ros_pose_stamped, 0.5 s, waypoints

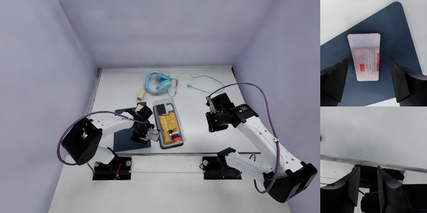R 154 -244 152, 29 6 -96, 21 -98 0, 29. L 161 154 20, -12 -23 -97, -94 35 4, 70. Camera -114 37 846, 51 0 -86, 0 -100 0
right_pose: {position: {x: 0.1540, y: -0.2441, z: 0.1517}, orientation: {x: -0.983, y: -0.106, z: -0.149, w: 0.014}}
right_gripper: {position: 0.0288}
left_pose: {position: {x: 0.1610, y: 0.1545, z: 0.0201}, orientation: {x: 0.568, y: -0.813, z: 0.058, w: 0.116}}
left_gripper: {position: 0.0699}

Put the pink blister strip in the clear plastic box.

right_pose: {position: {x: 0.1536, y: -0.2434, z: 0.1520}, orientation: {x: -0.983, y: -0.106, z: -0.149, w: 0.016}}
right_gripper: {position: 0.0280}
left_pose: {position: {x: 0.1664, y: 0.1538, z: 0.0158}, orientation: {x: 0.575, y: -0.810, z: 0.062, w: 0.098}}
left_gripper: {position: 0.0543}
